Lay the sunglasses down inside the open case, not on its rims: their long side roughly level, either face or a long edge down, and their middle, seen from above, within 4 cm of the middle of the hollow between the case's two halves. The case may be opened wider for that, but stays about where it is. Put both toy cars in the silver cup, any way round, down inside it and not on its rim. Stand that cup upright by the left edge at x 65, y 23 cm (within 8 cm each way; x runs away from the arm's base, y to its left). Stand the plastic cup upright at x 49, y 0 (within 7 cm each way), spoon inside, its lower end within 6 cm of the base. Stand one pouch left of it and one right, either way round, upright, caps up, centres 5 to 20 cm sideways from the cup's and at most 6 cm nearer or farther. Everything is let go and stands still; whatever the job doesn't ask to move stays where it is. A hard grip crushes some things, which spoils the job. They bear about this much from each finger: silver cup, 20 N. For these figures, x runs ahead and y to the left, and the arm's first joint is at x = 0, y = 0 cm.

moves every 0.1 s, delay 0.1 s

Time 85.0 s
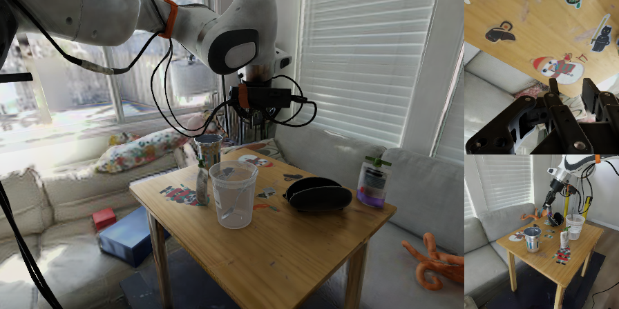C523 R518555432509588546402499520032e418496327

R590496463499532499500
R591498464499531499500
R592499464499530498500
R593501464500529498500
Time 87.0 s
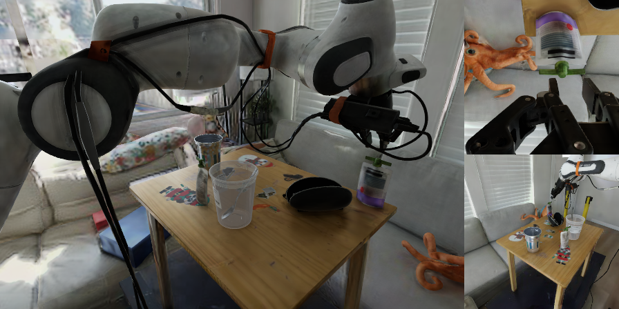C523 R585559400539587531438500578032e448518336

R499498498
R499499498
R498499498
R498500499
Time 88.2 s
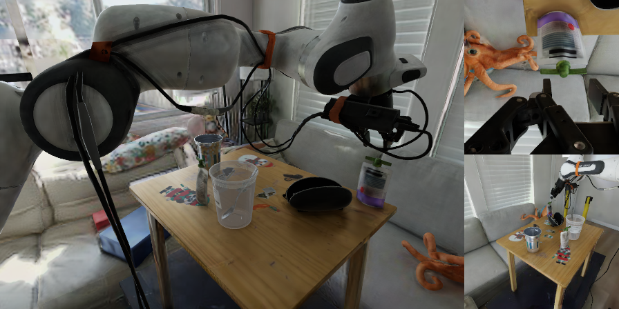C523 R585559399539587530438500578049e449518336

R516540515501499500534
R524548520501499499525
R527542520502499498515
R527532518502499497505
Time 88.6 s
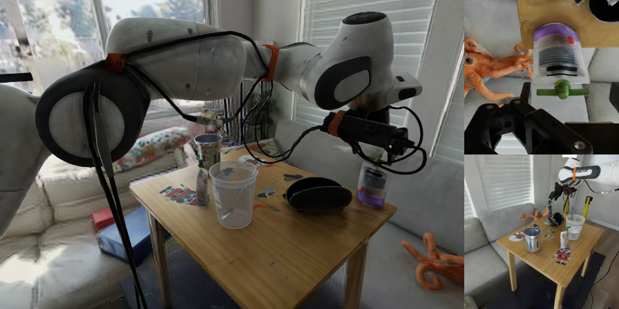C523 R586570402536589529438500578086e451521337

R523516514503499496500
R519504511503499496500
R515497508504500496500
R513496507503500497500
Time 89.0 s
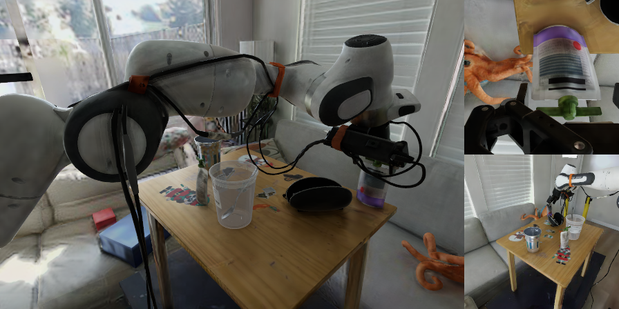C523 R589577404536589529437500578089e454527339

R511497507503500497500
R511499507503500497500
R509501506503500498500
R507502505
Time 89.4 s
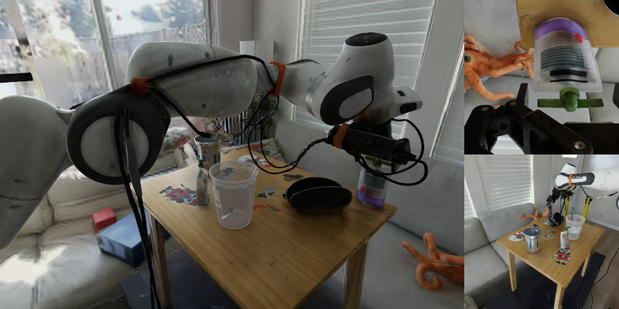C523 R590576405538588530437501578089e455528339

R504501503
R502499502
R500498501
R499498500
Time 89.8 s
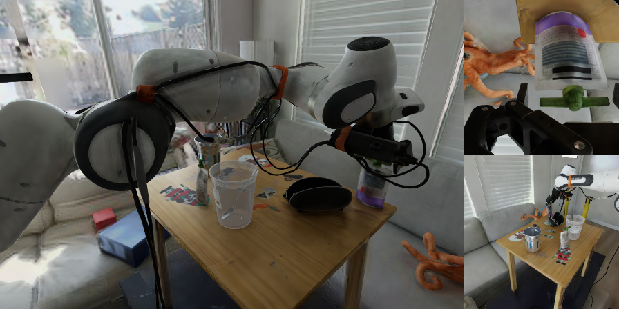C523 R592577405539587531438500578089e456530340

hold
R498500499
R498501499
R498501499
R498501499
R498501499
R498501499
R498501499500499500460
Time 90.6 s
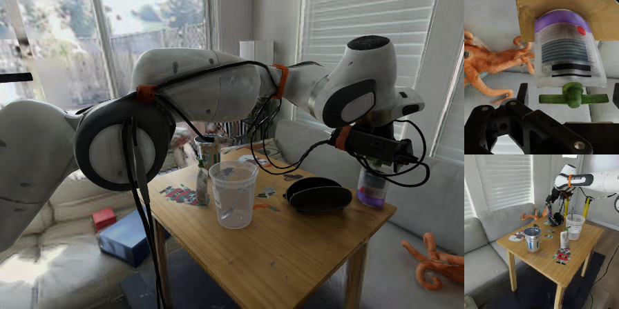C523 R592576406539587531437500578089e456530340

R498501499500499500460
R498501499500500500460
R498500499500500500460
R498502499499500501460
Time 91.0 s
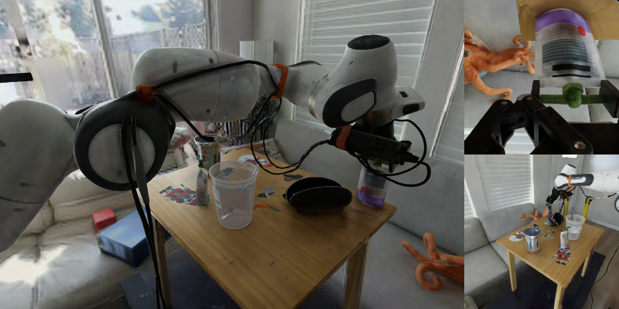C523 R592576406539586532437500578062e456530339

R498504499499500501460
R498504499499500501460
R498504499499500501460
R498504499
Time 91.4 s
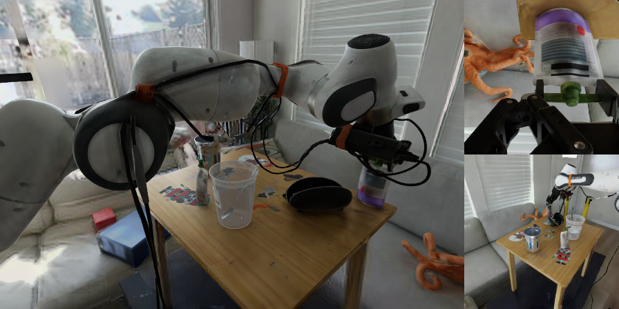C523 R592575406539586532437500578058e456529339

R498504499
R498504499
R498504499
R498493499
R498482499
R494469481
R490457463
R487451440
R481451423
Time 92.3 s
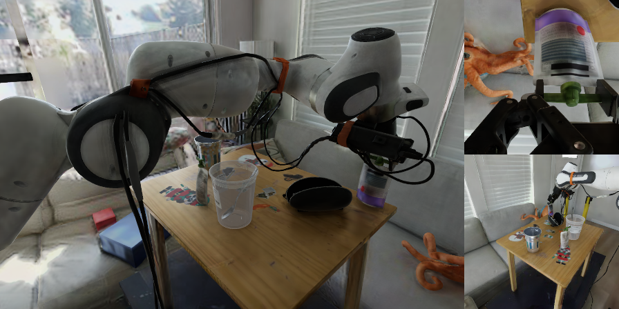C523 R591572401538587531437499578058e455526337

R474456415
R469461413
R459465420
R451466426503500498490
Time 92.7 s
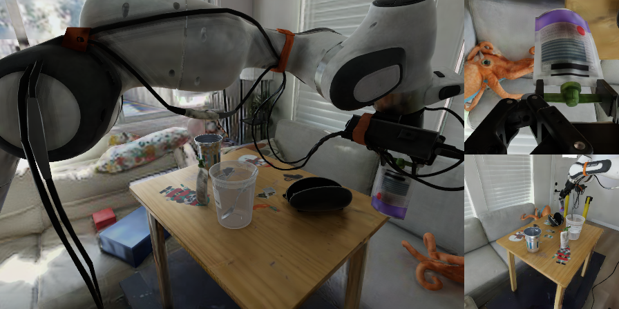C523 R586563376537588529437501578058e446512327

R437468441503500497490
R426469454503500496490
R415473476503500496490
R409477491503501496490
